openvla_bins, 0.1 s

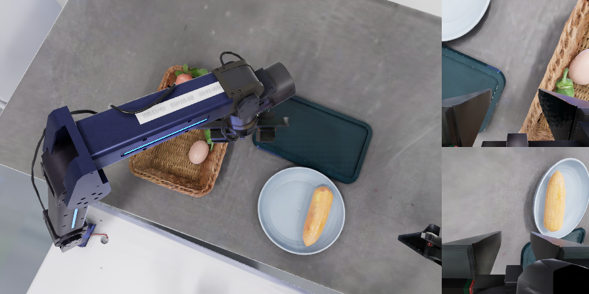R 367 185 631, -48 4 88, -81 -42 -42, 34. L 49 -20 694, 10 28 96, -100 3 9, 51. Camera 776, -1 -24 -97

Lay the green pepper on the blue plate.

128 128 128 128 128 128 99 120 120 131 128 125 125 147
